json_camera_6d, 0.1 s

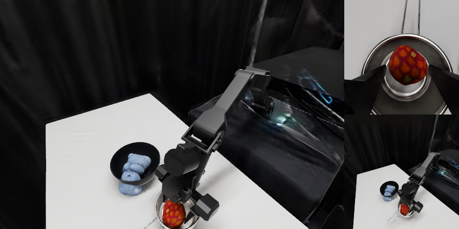R 11 263 466, -33 92 22, -71 -39 59, 76. Camera 523, -2 -82 -57
{"arm": {"position": [0.011, 0.263, 0.466], "rotation": [-0.623, -0.038, -0.781, -0.710, -0.391, 0.586], "gripper": 0.076}}

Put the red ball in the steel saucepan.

{"arm": {"position": [0.011, 0.263, 0.466], "rotation": [-0.623, -0.038, -0.781, -0.710, -0.391, 0.586], "gripper": 0.076}}
